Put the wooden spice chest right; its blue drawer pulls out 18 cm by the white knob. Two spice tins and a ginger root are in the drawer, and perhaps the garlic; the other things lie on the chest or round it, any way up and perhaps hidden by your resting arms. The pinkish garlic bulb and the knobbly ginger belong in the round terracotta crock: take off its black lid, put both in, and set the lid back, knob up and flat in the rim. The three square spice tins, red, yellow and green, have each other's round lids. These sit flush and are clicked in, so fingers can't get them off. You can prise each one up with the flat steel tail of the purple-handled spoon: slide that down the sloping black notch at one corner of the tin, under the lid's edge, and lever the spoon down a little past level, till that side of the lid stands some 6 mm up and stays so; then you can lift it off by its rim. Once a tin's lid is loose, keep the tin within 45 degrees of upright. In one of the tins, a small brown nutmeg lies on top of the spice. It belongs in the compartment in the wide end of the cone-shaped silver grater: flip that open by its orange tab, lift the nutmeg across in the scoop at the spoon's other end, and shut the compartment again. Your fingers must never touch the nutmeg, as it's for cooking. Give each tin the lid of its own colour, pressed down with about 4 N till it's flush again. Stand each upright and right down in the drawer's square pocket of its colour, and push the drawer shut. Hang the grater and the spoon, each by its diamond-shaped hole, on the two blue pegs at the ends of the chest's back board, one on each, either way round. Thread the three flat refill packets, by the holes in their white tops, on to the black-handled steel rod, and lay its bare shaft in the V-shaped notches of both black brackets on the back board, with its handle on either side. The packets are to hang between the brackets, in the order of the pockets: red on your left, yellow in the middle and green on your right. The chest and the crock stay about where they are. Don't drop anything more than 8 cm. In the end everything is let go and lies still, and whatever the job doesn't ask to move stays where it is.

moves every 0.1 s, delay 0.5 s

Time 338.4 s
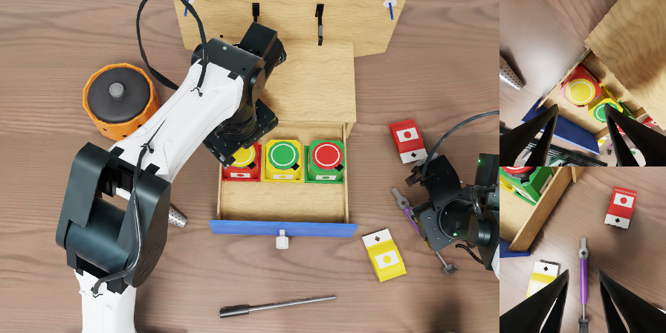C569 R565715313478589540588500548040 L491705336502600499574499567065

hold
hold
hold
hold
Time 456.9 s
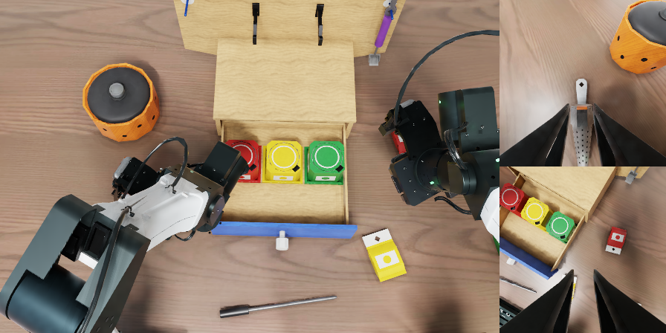C569 R552692323480591535588501548027 L448717319438572533547500588033

L509483505503499497500
L511481500502499498500
L512479498499499493500
L512477500498498487500
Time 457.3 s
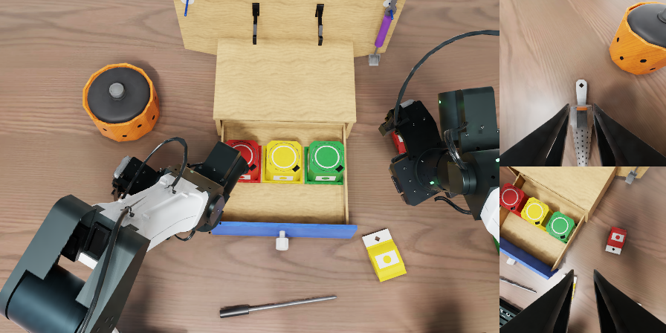C569 R552692323480591535588501548027 L448717319438571533547500588033

L506489501491498478524
L501504499484499471524
L500520498481502471512
L508528499482506471500
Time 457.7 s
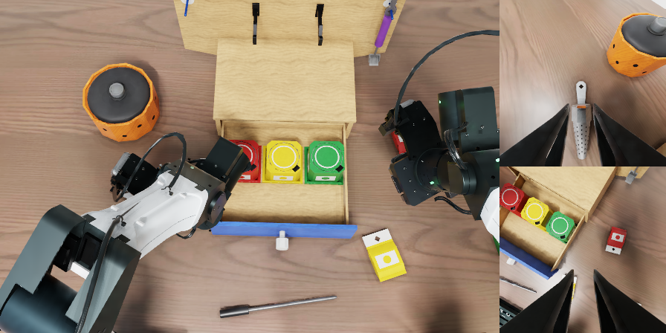C569 R552692323480591535588501548027 L448712318438571533547500588033

L514530500487507478500
L514532499491507485500
L512527496492505492500
L506521490492503495500
